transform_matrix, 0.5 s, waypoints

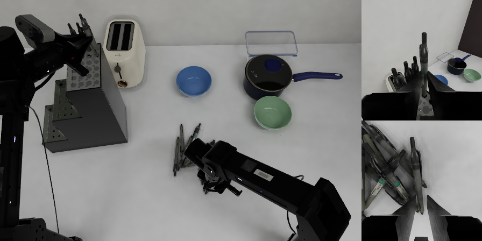R 220 -92 21, 4 -6 -100, -64 -77 2, 18. L 459 221 405, 75 -62 -22, -64 -77 0, 9. Camera 0 0 902, 44 1 -90, 0 -100 -1
right matrix: 0.771 -0.635 0.041 0.220 -0.633 -0.772 -0.058 -0.092 0.068 0.018 -0.998 0.021; gripper: 0.018
left matrix: 0.173 -0.641 0.748 0.459 -0.143 -0.768 -0.625 0.221 0.974 0.001 -0.225 0.405; gripper: 0.009

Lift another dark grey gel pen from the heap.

right matrix: 0.778 -0.627 0.040 0.221 -0.626 -0.779 -0.046 -0.090 0.060 0.011 -0.998 0.021; gripper: 0.000
left matrix: 0.183 -0.631 0.754 0.457 -0.143 -0.776 -0.615 0.225 0.973 0.005 -0.233 0.402; gripper: 0.000
